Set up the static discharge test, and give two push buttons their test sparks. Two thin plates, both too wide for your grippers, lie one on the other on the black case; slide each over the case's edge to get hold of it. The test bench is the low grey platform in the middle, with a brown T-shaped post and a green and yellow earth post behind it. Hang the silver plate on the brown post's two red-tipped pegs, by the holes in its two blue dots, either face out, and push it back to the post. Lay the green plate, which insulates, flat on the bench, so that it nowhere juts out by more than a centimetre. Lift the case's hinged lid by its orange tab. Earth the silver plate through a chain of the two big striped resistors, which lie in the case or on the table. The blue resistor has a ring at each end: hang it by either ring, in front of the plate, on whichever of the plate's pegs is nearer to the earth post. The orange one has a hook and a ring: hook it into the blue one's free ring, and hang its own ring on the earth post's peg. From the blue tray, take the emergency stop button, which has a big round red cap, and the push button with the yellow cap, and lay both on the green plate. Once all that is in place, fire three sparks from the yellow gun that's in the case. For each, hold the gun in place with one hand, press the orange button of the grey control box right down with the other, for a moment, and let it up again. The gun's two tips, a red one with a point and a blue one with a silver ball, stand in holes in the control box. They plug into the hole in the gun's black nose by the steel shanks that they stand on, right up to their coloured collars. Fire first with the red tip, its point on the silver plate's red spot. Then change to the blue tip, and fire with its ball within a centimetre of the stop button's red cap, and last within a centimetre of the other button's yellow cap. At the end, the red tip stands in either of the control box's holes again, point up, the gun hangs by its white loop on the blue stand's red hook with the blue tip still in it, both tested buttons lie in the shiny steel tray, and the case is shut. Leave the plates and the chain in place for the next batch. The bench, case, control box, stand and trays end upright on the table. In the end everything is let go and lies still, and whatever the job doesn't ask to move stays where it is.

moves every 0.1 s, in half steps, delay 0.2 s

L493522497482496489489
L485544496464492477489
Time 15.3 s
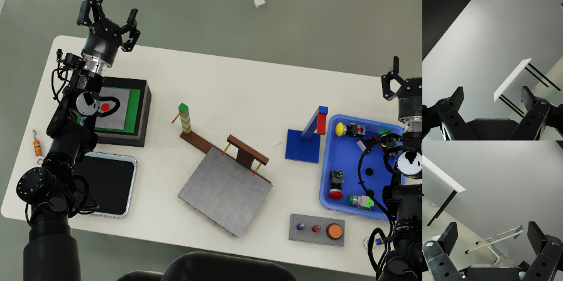C572 R621710378510487599574435484088e595703257 L448704410532483593436424508087e420699288

L475568480453490471476
L465582469448488465482
L460596451448486463472
L457600442448482465481
L458604435447480471473
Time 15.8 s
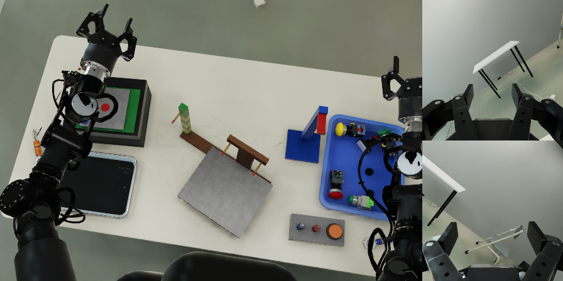C572 R621710378510487599574435484088e595703257 L443719406522511597418448525058e412702283

L462600433448478475482
L469590438448476477477
L473580443446476480486
L481564452449476483477
L486552462449478485483
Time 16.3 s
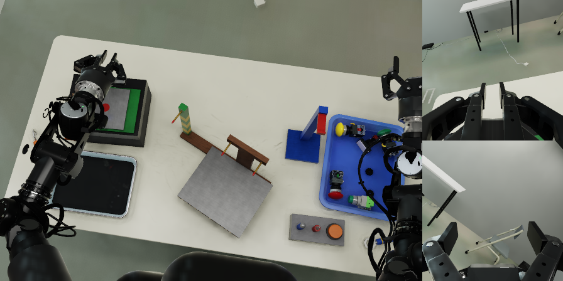C572 R621710378510487599574435484088e595703257 L433744390511552585404483522020e406705276

L494534475460482488493e496432543
L478512489471484498500
L482498501488492502500
L491492507
L496496503
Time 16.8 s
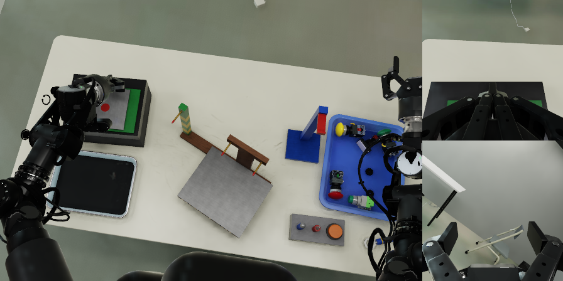C572 R621710378510487599574435484088e595703257 L431756381506579561400500509000e407696283

hold
hold
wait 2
L500520500
L500540500
L501540496
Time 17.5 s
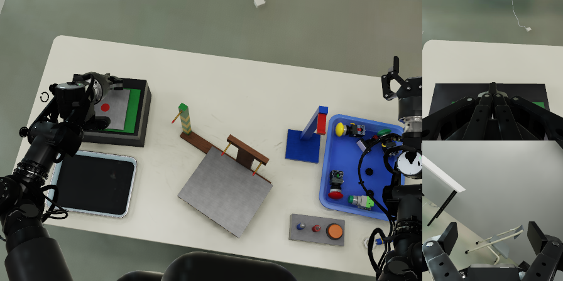C572 R621710378510487599574435484088e595703257 L430755382505579561400500509000e407695284

L501524496e501488506
L500512500e497482507
L494506503
L496506501
L500504498
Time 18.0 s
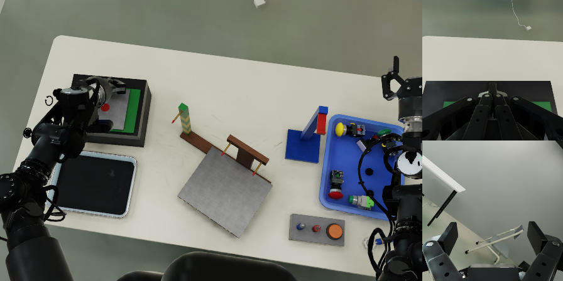C572 R621710378510487599574435484088e595703257 L430761382505579561400500509000e408694285

L499504496
L499506496
L499506496
L499504496
L500504498
L500504498
L500504498
L500504498
L500504498
L500504498
L500504498
L500494498
L500484498
L498486488
L498488484
L496498474e470480486
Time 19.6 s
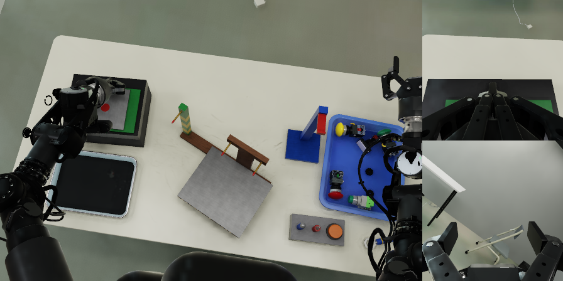C572 R621710378510487599574435484088e595703257 L430761381505579561400499509000e407694284

L496500470e467474485
L490498461
L492500457
L491500455
L493500455
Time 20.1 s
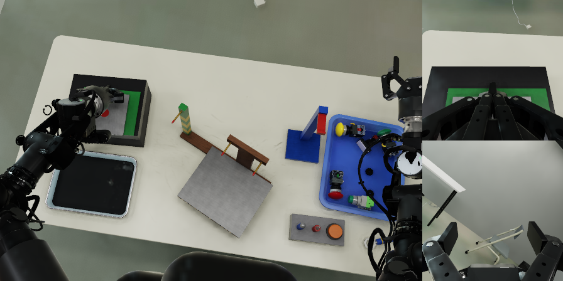C572 R621710378510487599574435484088e595703257 L430760373505579561400500509000e401690281

L494500473e480480487
L497500490e492482499
L498474498501498496514
L498448498504496489505
L497450494515484467500
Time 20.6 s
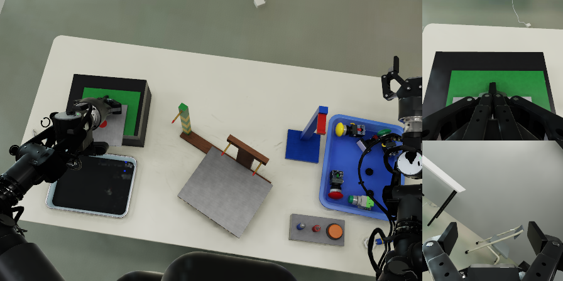C572 R621710378510487599574435484088e595703257 L429760366506579561400501509001e395688276

L496468484523474448500
L486492462520472444507
L483494452520472444508
L485496438522470444508
L485498425522470444500
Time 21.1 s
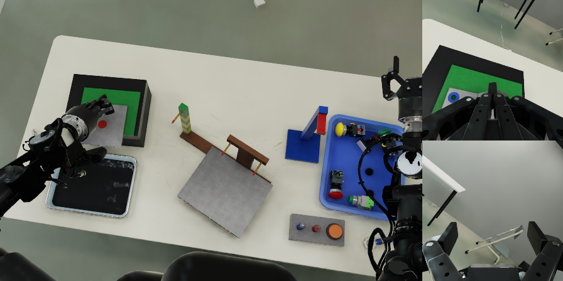C572 R621710378510487599574435484088e595703257 L430751362522563575408538495004e386686264

L486506403520472444509
L482508390520470442507
L482524381517470441521
L484536381517472439518
L488552419515474437511
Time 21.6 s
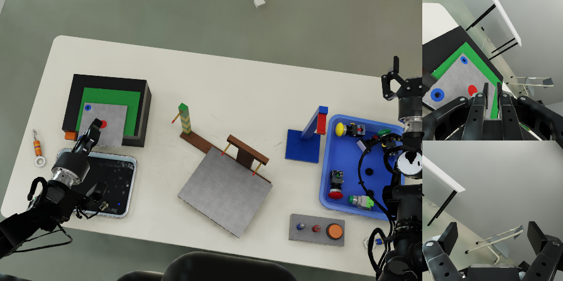C572 R621710378510487599574435484088e595703257 L427748342525530592443582489018e381690245

L488560459515474435500e564616416
L493546497514480445500e578612430
L495540509510484458500
L496518511507490479500
L497508505501494492500
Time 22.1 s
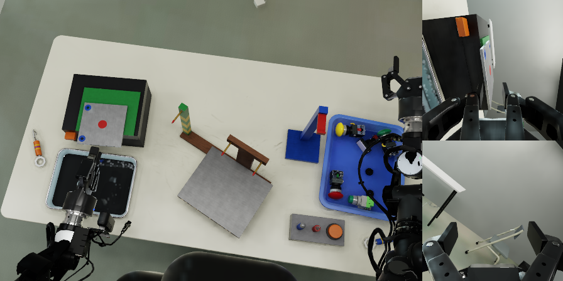C572 R621710378510487599574435484088e595703257 L426758330517505598493600496032e391711227

L498498502
L498496502
L498496502
L498496502
hold
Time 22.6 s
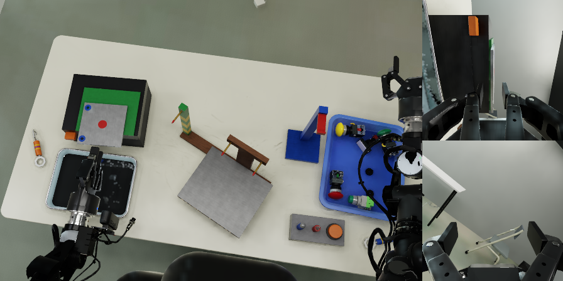C572 R621710378510487599574435484088e595703257 L425760330514503599500600497032e397717224

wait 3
L503500518
L505500534
L506498542
L508500541502500502500e532530509
L506500527502500502467e530524498
L501502508500498498467
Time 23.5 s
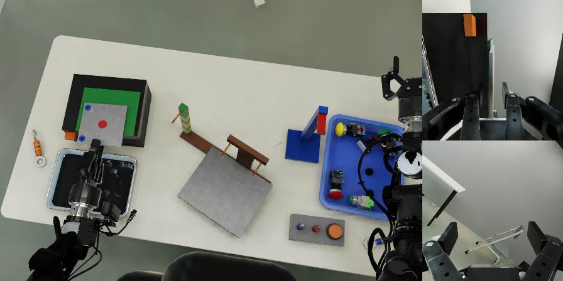C572 R621710378510487599574435484088e595703257 L426760336514503599499600497032e398719227

L502502500500500498480
L502498500500500500495
L502500500500500500495
L500500500500500500495
hold
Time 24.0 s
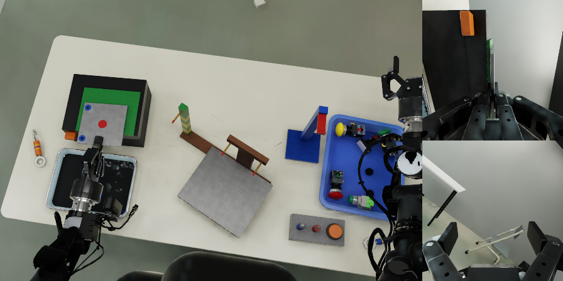C572 R621710378510487599574435484088e595703257 L426760339514503599499600497006e401721226

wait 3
L504468485503502506495
L507438469504504512495
L534408471514516536495
L561396477519526562495e461454480
L582394484524528569495e465460497
L585398487530524568495
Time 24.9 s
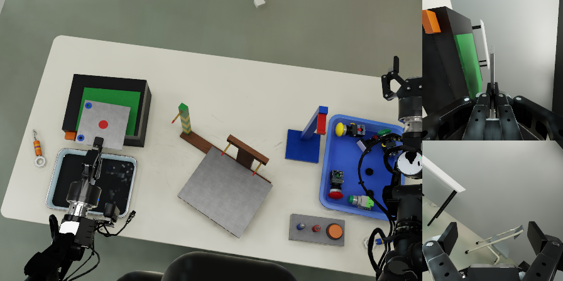C572 R621710378510487599574435484088e595703257 L432747334521501598479598504006e395715223

L602410491532524568495
L611416496536522567495
R465502467494482487492 L619426496540522565495
R429504434488466475492 L621434498540522565495
R416512399485454466484 L625446500542522565495
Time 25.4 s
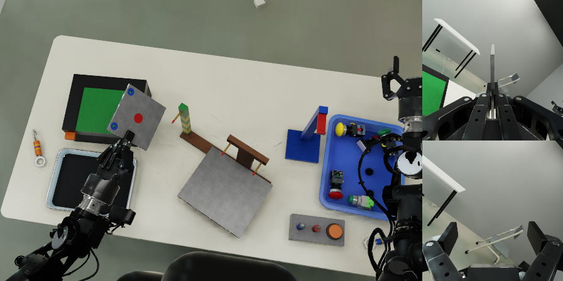C572 R620710377507487599574434486087e597702254 L456727331543496590429561536006e389709229

R410514386482450462489 L627452499546522562495
R412514382482450460484 L627466497545520560495
R410512382484450462490 L627470495547520560495
R408512384486450462485 L624480494547522558495
R404512387488450461490 L622486494549522557495
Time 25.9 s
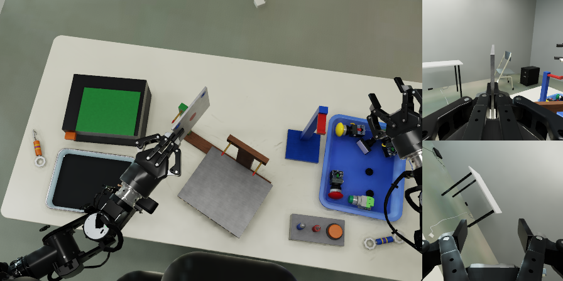C572 R596711352465503593549416522064e613695232 L488719330562497578422493562006e395714246

R399510394493452465476 L618496491551522559495
R394510399497454466481 L613498487551524557495
R385510408500454470488 L607504486551524555495
R380508415502454473500 L601504485555524555495
R396508453504466483500 L581504484545522542495
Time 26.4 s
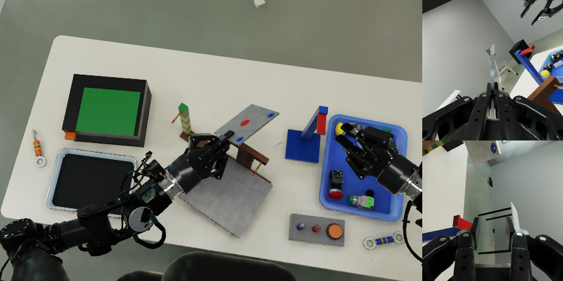C572 R570714325433526570507409540035e618682221 L516721327576505565456430557006e407716266

R415512486502478490500 L561500487533518531495
R452508501501490496500 L531498493518508515495
R480498499 L514492498507504503495
L504496499
L502496500
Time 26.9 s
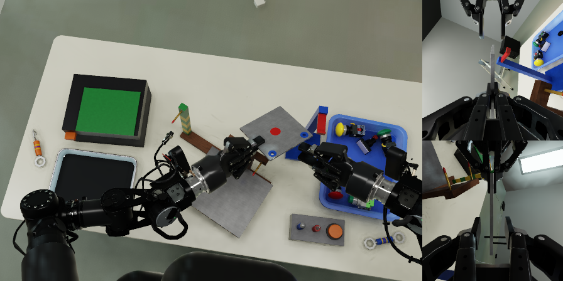C572 R550717317423533555487408538034e618682224 L531723324582511556487408537006e416711279

L502496500
L502496500
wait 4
R488508512
R475516524
R466518527500498502500
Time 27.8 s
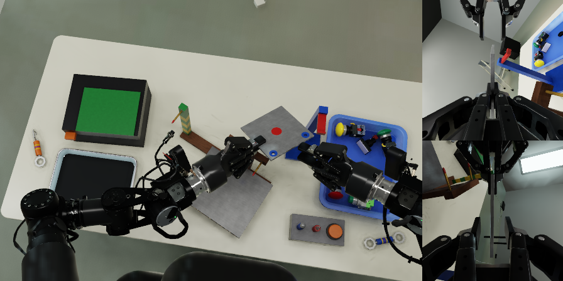C572 R550717317423533555487408538034e618683224 L531722324582511556487408537006e416711279

R464516528
R478508517500500502466
R491500505500500502466
R498500502500500500479
R498500500500500500495
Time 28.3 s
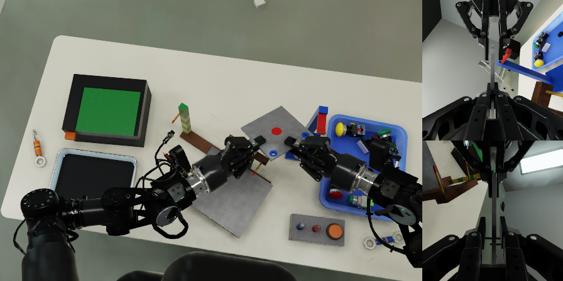C572 R544720323423532555488408538014e616689230 L531722324582511556487408537006e416711279

R498500500500500500495
R500500500500498500495
hold
hold
hold
hold
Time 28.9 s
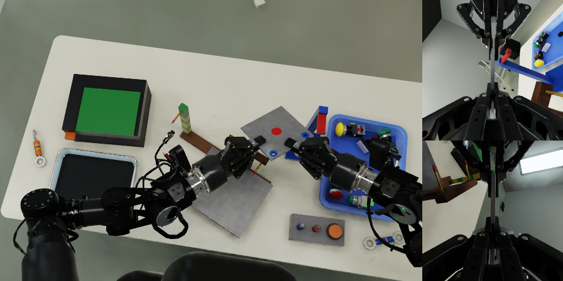C572 R544720323423532555488408537006e615689230 L531722324582511556487408537006e416711279

L500500500500500500524
L500500500500500500524
L473496482500500500519
L446494464
L412508495504500514500
L393520530506502525500
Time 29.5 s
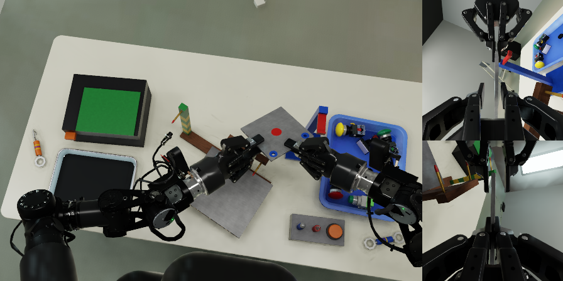C572 R544721323423533554487408538006e616688230 L529720322583510555486408537029e413709278

R483470468480508503495 L381522568510504539494
R466442436460514504495 L381522584513506545494
R431440419440514505495 L379522595516504550492
R408450425428516509495 L378524593514506553495
R389472436427520511495 L382524590514508556494
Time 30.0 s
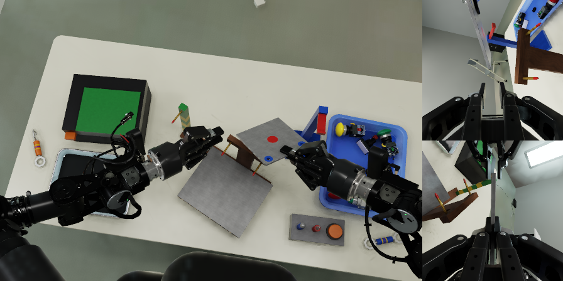C572 R539714315426542552495419558006e617682229 L504725331581529551515406531023e396692275

R386490452429524511495e469490602 L380528591515508558500
R396528467428534505495e453500618 L383530584515510560494
R412550483435538496495 L383534584513510561495
R441576499443540484495 L387538580513510561484
R474600518447548468495e402366602 L390542577511512563486
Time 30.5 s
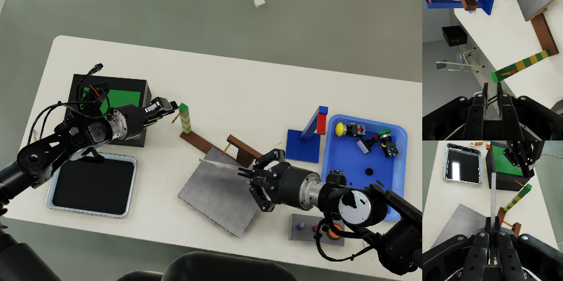C572 R515714303433565535523473594006e610676247 L475734351563561548562424516014e393678276

R507616533452546452495e377376597 L394546572509514563495
R524624539458542446495e353396589 L396548572509514561500e547486542
R532584552477524457495 L399554566507514560500e553492543
R530546552490510475495 L401554565505516560500
R519520530495504491495 L425546552503512548500
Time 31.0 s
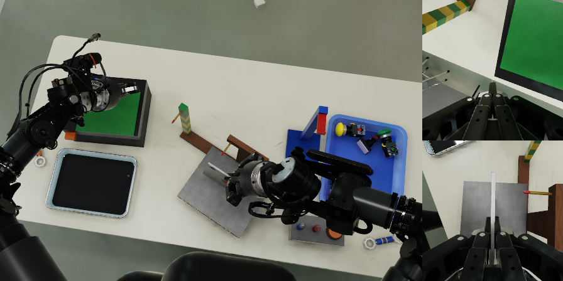C572 R512739307464591520553502585006e588655268 L447746370527583550595469500000e401675285

R508508511 L443540539501508536500
Re486478498 L473522520501506518500
Re485478496 L491508505
L498502500
L496502501
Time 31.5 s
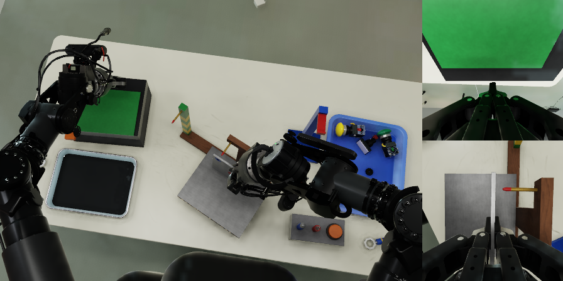C572 R515743312471594518555501583006e579651271 L432755379504586550600500491000e412677291

L494502501
L494502501
L496502499
hold
hold
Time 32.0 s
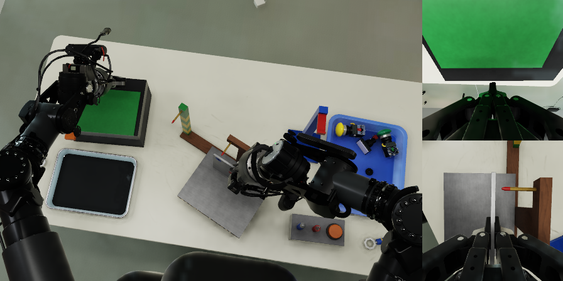C572 R515743312472594518555501584006e579650271 L432755380504586550600501491000e412677291

hold
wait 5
R505500505
R510500511
R515502516e486482498
R514504514e479476497
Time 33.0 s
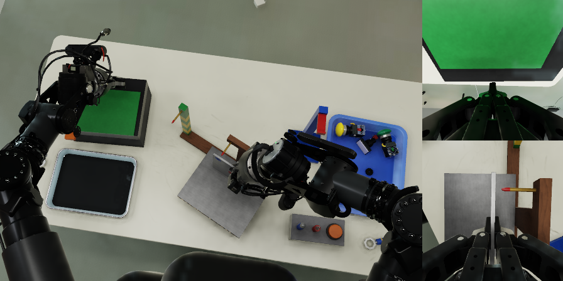C572 R515743313471594518555501584006e578649271 L432755379504586550600501491000e412677291

R513500518
R516500524
R521502529506502497495
R523506531e476484500
R517506520e476482500
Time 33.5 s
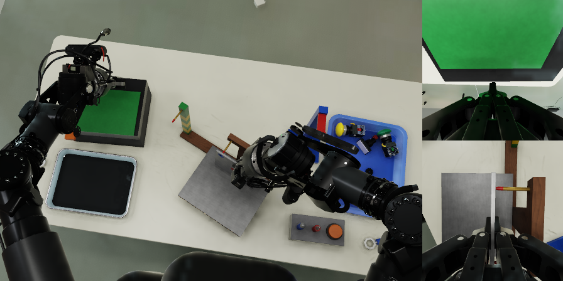C572 R517743315470594517554502584006e576647271 L432755379504586550600501491000e412677291

R500500500500500500494
R500500500
R497500496
hold
hold
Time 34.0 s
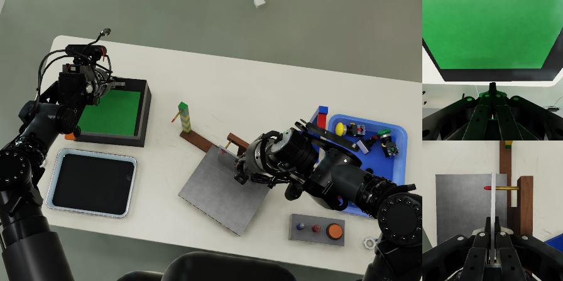C572 R518743318470594518555502583006e573645271 L432755379504586550600501491000e412677291

R502502502500500500514
R504502501500500500507
R502502502
Re488490498
R505502503e484488498
R507500509
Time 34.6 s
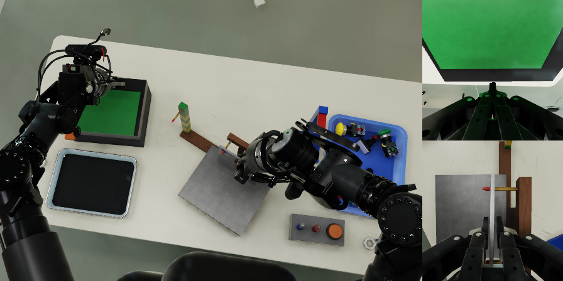C572 R518743318470594518555502583013e573645271 L432755379504586550600501491000e412677291

R508502511
R510504511
R507504505e486492500
R504502501e486490498
hold
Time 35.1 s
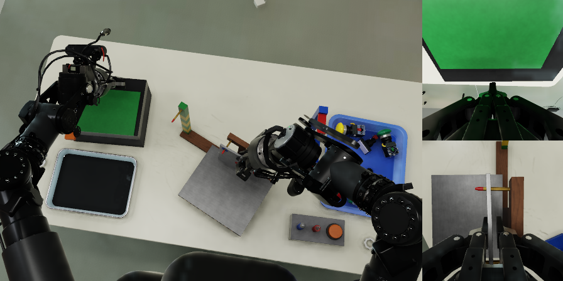C572 R520743320469594518555502583013e571644271 L432755379504586550600501491000e412677291

hold
hold
hold
hold
hold
